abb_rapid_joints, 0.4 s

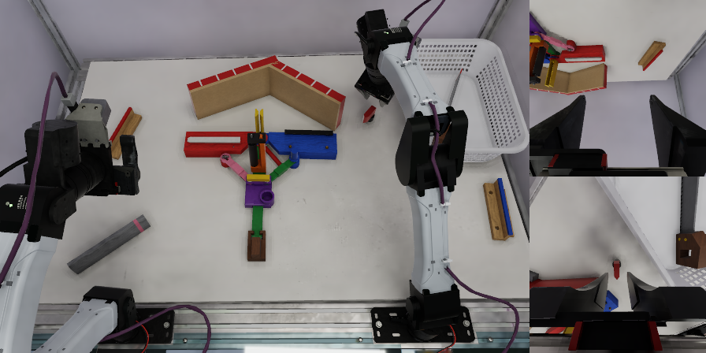R joints 9 137 131 -64 22 44, 521 -263 92, 38 -32 -87, -63 -77 1, 38. L joints -6 49 65 -56 -1 -1, 227 284 252, 76 -7 -64, 9 100 0, 83. Camera -177 -14 929, 50 3 -87, 0 -100 -3
T_ROB_R: MoveAbsJ [8.8,136.6,130.8,-64.2,21.7,44.3], vmax, fine, tool0;
T_ROB_R: g_MoveTo 37.9;
T_ROB_L: MoveAbsJ [-6.3,49.5,65.5,-56.4,-1.0,-0.6], vmax, fine, tool0;
T_ROB_L: g_MoveTo 83.2;

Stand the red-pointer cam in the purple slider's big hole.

T_ROB_R: MoveAbsJ [8.5,136.6,125.6,-57.5,21.3,44.2], vmax, fine, tool0;
T_ROB_R: g_MoveTo 37.8;
T_ROB_L: g_MoveTo 83.8;
